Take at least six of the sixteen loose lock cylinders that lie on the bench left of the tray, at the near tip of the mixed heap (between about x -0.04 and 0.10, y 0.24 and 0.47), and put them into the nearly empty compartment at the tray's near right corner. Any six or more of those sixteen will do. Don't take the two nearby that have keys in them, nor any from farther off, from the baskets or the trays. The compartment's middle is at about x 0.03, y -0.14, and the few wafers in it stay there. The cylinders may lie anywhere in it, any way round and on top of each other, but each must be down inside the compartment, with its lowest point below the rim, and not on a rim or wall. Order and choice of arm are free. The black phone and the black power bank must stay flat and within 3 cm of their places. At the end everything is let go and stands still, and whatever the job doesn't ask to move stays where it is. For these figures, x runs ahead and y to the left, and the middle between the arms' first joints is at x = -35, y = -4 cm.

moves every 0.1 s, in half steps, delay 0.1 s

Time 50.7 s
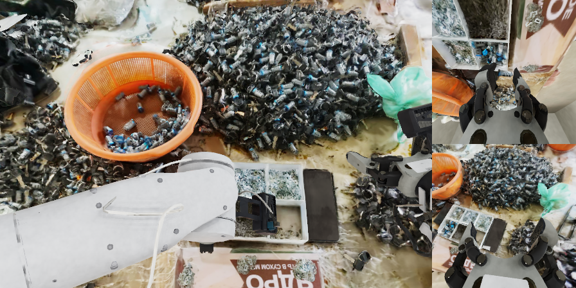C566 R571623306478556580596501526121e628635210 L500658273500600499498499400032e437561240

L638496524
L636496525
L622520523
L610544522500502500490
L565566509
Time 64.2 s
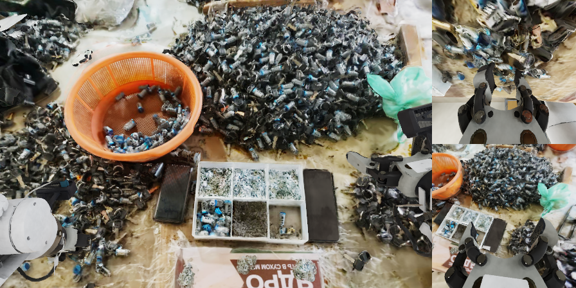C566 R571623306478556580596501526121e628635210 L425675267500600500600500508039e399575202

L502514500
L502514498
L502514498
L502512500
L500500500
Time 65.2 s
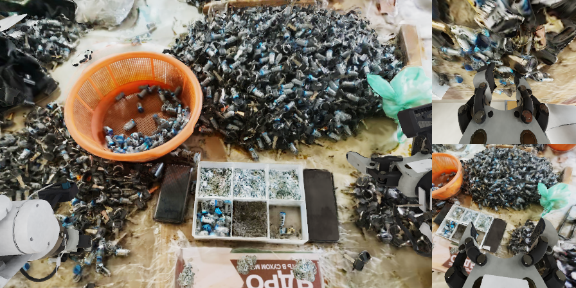C566 R571623306478556580596501526121e628635210 L425678267501600500600499509034e399576203

L500500500500500500471
L500500500500500500471
L502500500500500500471
hold
L500482500
L500464500
L514430504500508500490
L529406508502518500490
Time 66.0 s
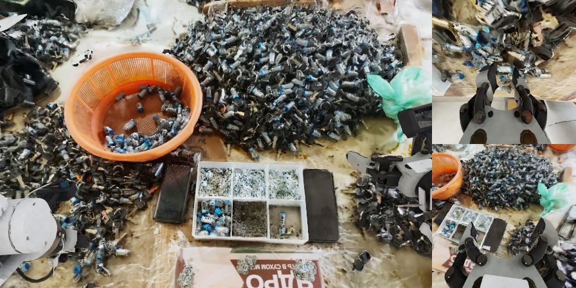C566 R571623306478556580596501526121e628635210 L426673266501600498600500507029e399574203

L576420519504534499490
L612444522504544499490
L635472517500554500490
L637484519502560500490e543502581
L639492518500564500490e553506584
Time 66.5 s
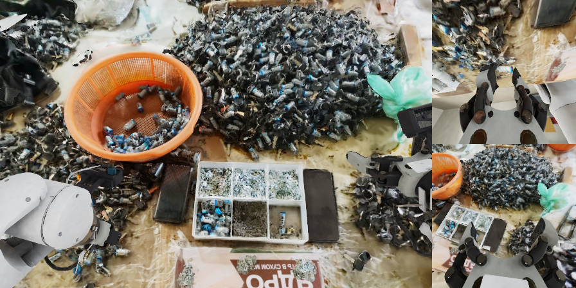C566 R571623306478556580596501526121e628635210 L449660270500600500596499472029e404569211

L641494514500566500490
L637494518500568500490
L637494518500570500490
L635494519502568500490
L637494518502566500490
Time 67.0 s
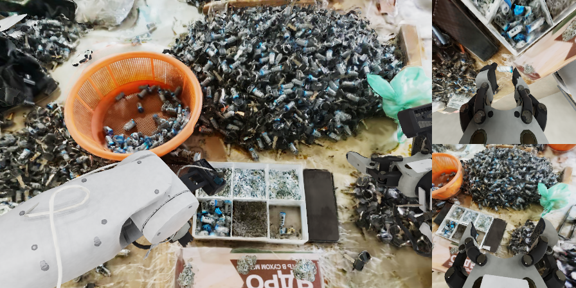C566 R571623306478556580596501526121e628635210 L484659274501600499562499422029e422570232

L637494519500562500490
L637494519500560500490
L637494519502554500490
L637494518502550500490
L635502517500538500490
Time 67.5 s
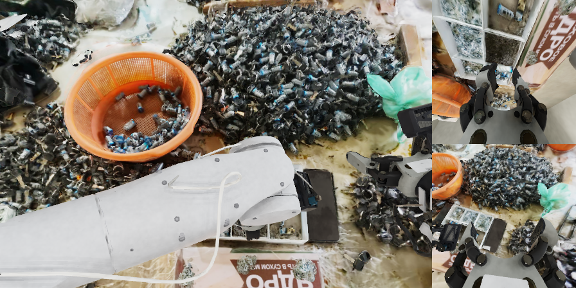C566 R571623306478556580596501526121e628635210 L519658278500600499512499401029e450571245

L629510518500526500490
L587538512500514500490e599524500
L549562507e563530495
L511558506
L502542500
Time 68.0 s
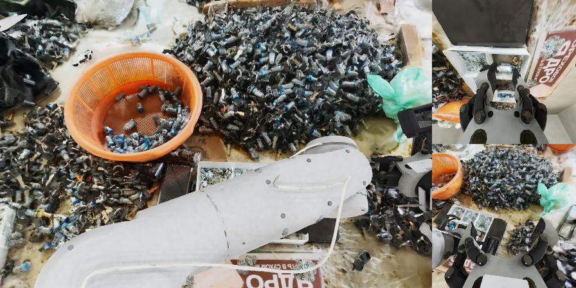C566 R571623306478556580596501526121e628635210 L541666281500600499495499400029e474577247

L498520502500498500514
L500508500500500500511
L500500500502500500509
hold
hold
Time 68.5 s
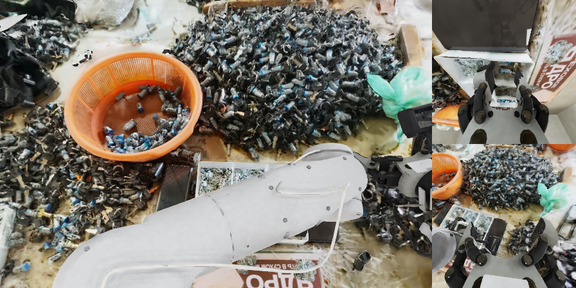C566 R571623306478556580596501526121e628635210 L542670281500600499495499400039e476580247

L499498504
L499498504
hold
hold
hold
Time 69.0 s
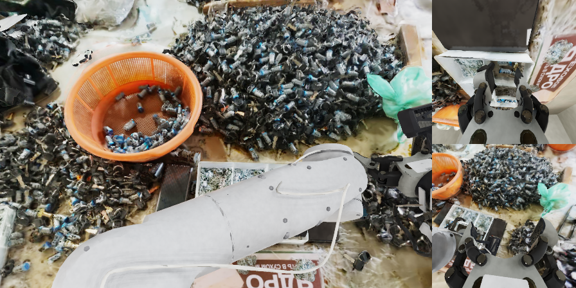C566 R571623306478556580596501526121e628635210 L541670281500600499495499400039e475579247

hold
L500482500
L500464500
L472444496
L445434490
L405456484500502500500
L380486477500506500500
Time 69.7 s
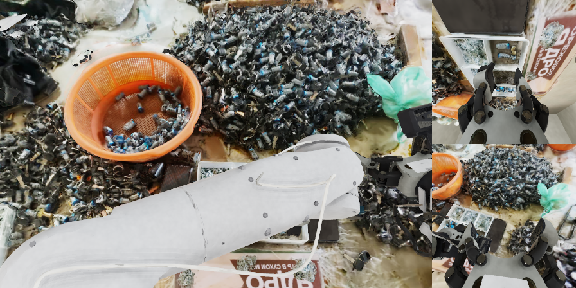C566 R571623306478556580596501526121e628635210 L534659280500600500495500400039e465573247

L364504475500506500500
L363506472498506500500
L365506473498506500500
L365506473498506500500
L365506473498506500500
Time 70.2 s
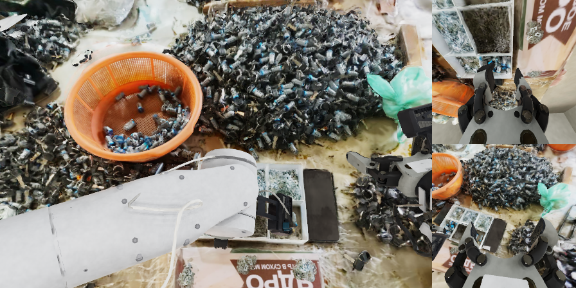C566 R571623306478556580596501526121e628635210 L500659274500600500489500401039e435568240

L365506473500506500500
L365506473500506500500
L367508471498504500500e406524410
L367508471498504500500e415528403
L367510471498504500500
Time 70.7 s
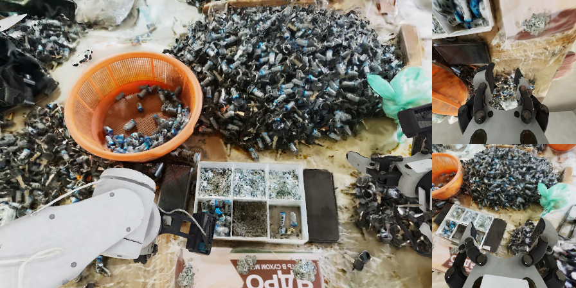C566 R571623306478556580596501526121e628635210 L466661268500600500482499402039e411568221

L369510471500504498500
L369514471
L393536475498500500500
L409552483e492484475
L451552487
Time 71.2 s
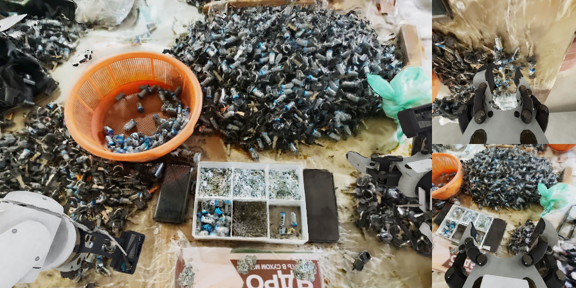C566 R571623306478556580596501526121e628635210 L436666262500600500478500402039e399568202

L481546491
L501528494
L501512494e505494509
Le503492507
hold
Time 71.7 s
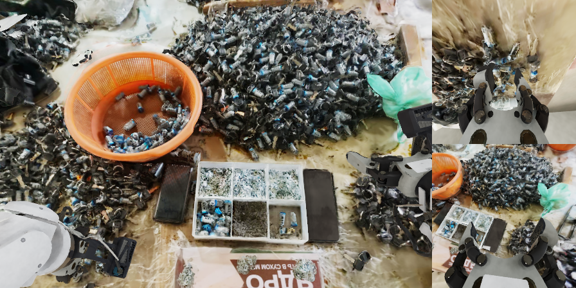C566 R571623306478556580596501526121e628635210 L432674261500600499479499402039e399569203

hold
hold
L500506500500502500500
L498510500500504500500
L498514500
L498510500500504500500e508484513
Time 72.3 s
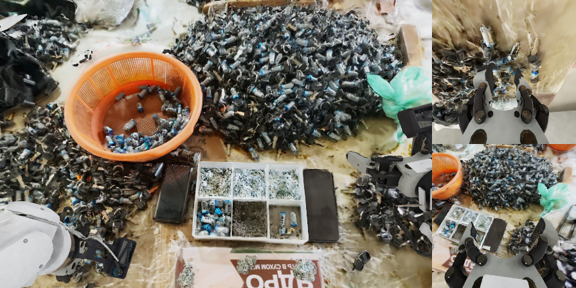C566 R571623306478556580596501526121e628635210 L431675261500600499478499403039e400568203

L500510500e510478518
L496508501
L496510499
L498512500
L498514498e512484518
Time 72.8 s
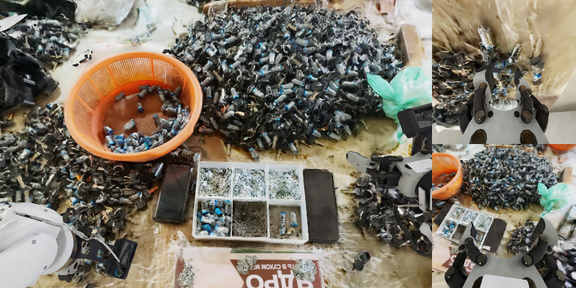C566 R571623306478556580596501526121e628635210 L431677261500600500476500403039e401566206

L498514498e515478522
L498504498500500500461
L498502498500500500461
L500502498500500500469
L500502498498500500469e505490507
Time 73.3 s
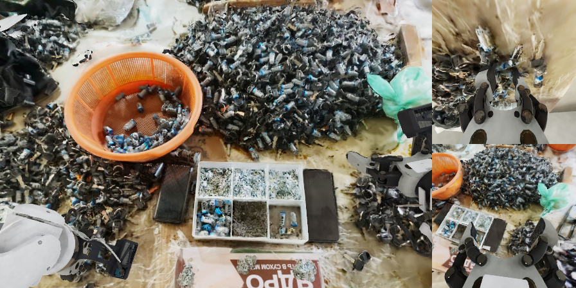C566 R571623306478556580596501526121e628635210 L431679262500600500476500403032e403564209

L500500500500500500469
hold
hold
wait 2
L500482498
L500466500
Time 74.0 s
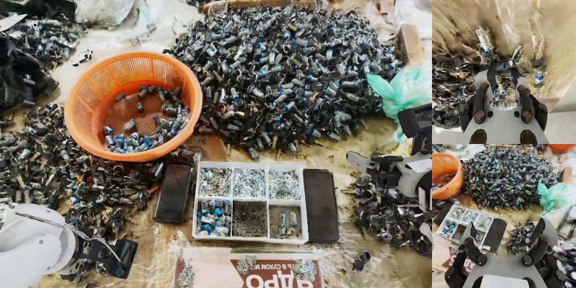C566 R571623306478556580596501526121e628635210 L431678261500600500476500403032e404562209

L511434506
L521412507500498500490e507448483
L564418517502496498490e530436518
L598436522502496502490
L622466521500498502490
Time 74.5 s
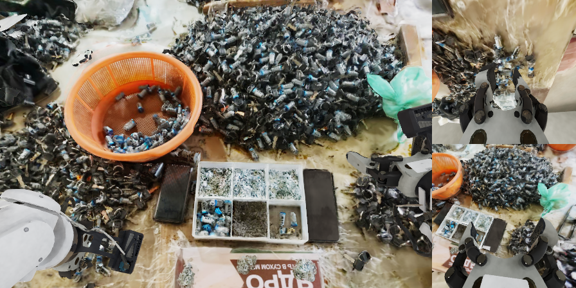C566 R571623306478556580596501526121e628635210 L440662263501600499480499402032e407553209

L628486524500498502490
L632496521500496502490
L632498523500496500490
L632496523500496500490e575512567
L632496523500494500490e576522563
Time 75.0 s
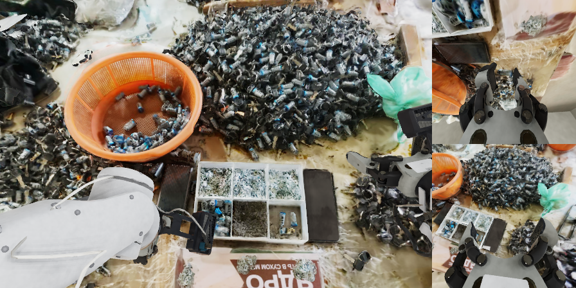C566 R571623306478556580596501526121e628635210 L473659269500600499485499401032e427546228

L638498522500494498490
L636498523500496500490
L636496523500496500490
L636496523500494500490e591542541
L636496523e588552535
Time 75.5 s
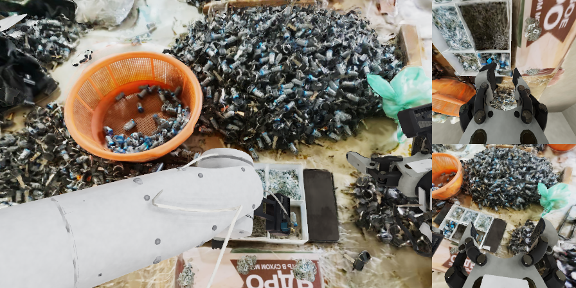C566 R571623306478556580596501526121e628635210 L506658275499600499492499400032e450550241

L641498520499496496490
L635510519500496498490
L627522518500496498490
L585548510e570574508
L544566504e535578507
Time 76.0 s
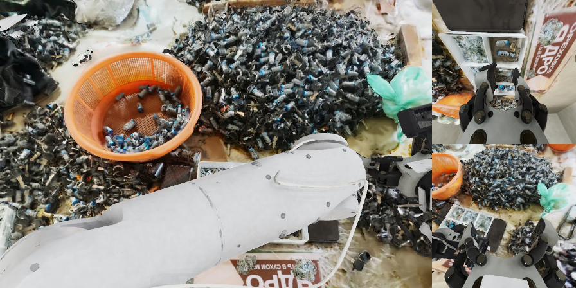C566 R571623306478556580596501526121e628635210 L537660280500600500495500400032e473562246

L514560498
L511542495
L504520499500500500514
L502510498500500500509
L502502500500500500507e494514501
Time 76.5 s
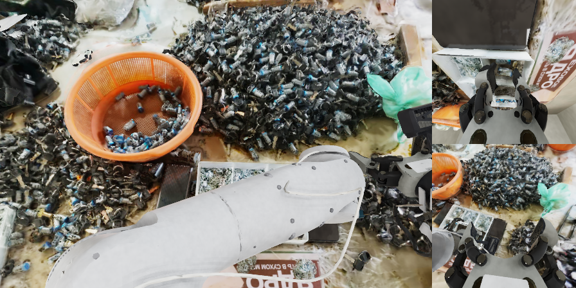C566 R571623306478556580596501526121e628635210 L540670280500600499496499400036e478573247

Le494514501
hold
hold
hold
L500482500
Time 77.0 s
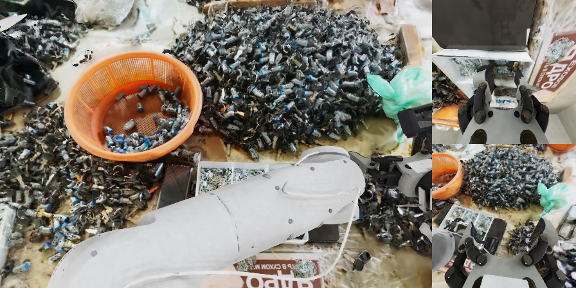C566 R571623306478556580596501526121e628635210 L540671280500600499496499400040e477574247

L500466500
L478442497500494500500
L457428492500488500500
L417450486500474500481e401466500
L388480476500462500481e376480492
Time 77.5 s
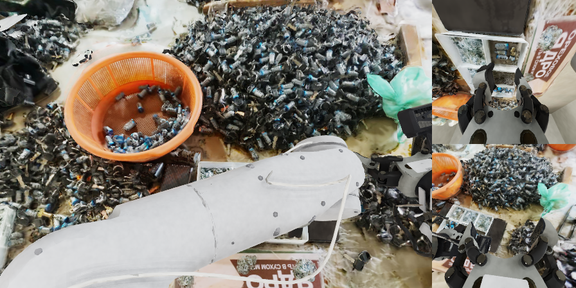C566 R571623306478556580596501526121e628635210 L534660279500600499504499400036e468567247

L369500469500452500487
L369504467500448500500
L369506467498442500500
L371506467498438500500
L371506469498436500500e381514441
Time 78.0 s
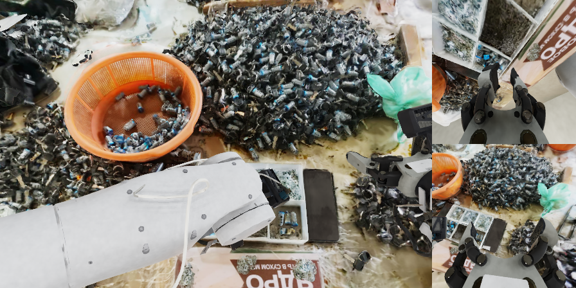C566 R571623306478556580596501526121e628635210 L502660273500600500550500414021e438564240

L371506469498436500500e385522429
L374508466498436500500
L374508466500436500500
L374508466500438498500
L373506468500440498500
